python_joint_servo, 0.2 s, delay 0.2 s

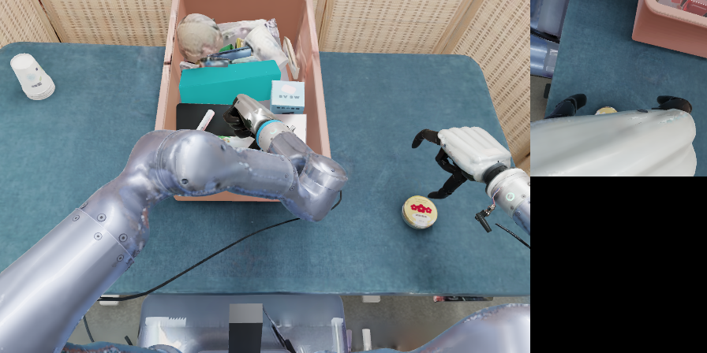R joints -14 -62 68 -117 -54 7 -45, 358 -323 229, 6 36 -93, 97 21 14, 90, tips -2 79 135, -9 154 141, -21 77 98, -34 85 78, -49 82 69. L joints -122 -109 -18 -49 -62 80 105, 443 23 158, -11 42 -90, 99 3 -11, 56, tips -11 86 128, 0 134 143, 12 80 93, 28 85 80, 45 83 72. Camera 2 7 845, 47 -5 -88, 1 -100 6
right.servo_j([-0.245, -1.080, 1.181, -2.037, -0.934, 0.117, -0.792])
right.gripper.move(0.090)
right.move_thumb(-0.002, 0.079, 0.135)
right.move_index(-0.009, 0.154, 0.141)
right.move_middle(-0.021, 0.077, 0.098)
right.move_ring(-0.034, 0.085, 0.078)
right.move_little(-0.049, 0.082, 0.069)
left.servo_j([-2.135, -1.905, -0.311, -0.847, -1.086, 1.393, 1.828])
left.gripper.move(0.056)
left.move_thumb(-0.011, 0.086, 0.128)
left.move_index(0.000, 0.134, 0.143)
left.move_middle(0.012, 0.080, 0.093)
left.move_ring(0.028, 0.085, 0.080)
left.move_little(0.045, 0.083, 0.072)

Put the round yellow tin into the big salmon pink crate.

right.servo_j([-0.249, -1.404, 1.360, -1.780, -1.105, -0.261, -1.035])
right.gripper.move(0.096)
right.move_thumb(-0.002, 0.080, 0.135)
right.move_index(-0.009, 0.153, 0.141)
left.servo_j([-2.102, -1.705, -0.337, -1.127, -1.078, 1.448, 1.744])
left.gripper.move(0.065)
